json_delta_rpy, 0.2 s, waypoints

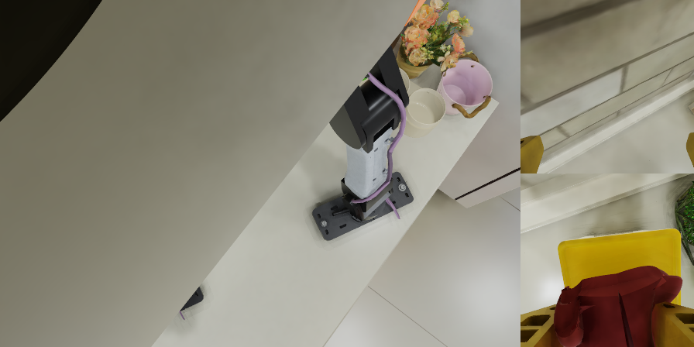R 384 -118 149, 23 4 -97, 17 -99 0, 49. L 272 168 317, 83 -2 -56, -2 -100 1, 94. Camera -68 29 1027, 21 -10 -97, -42 -91 0

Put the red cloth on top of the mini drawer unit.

{"right": {"position": {"x": 0.0, "y": -0.6, "z": 1.1}, "rotation": {"roll": 0.0, "pitch": -0.2, "yaw": -0.3}, "grip": 0.50}, "left": {"position": {"x": 0.0, "y": 0.0, "z": 0.1}}}
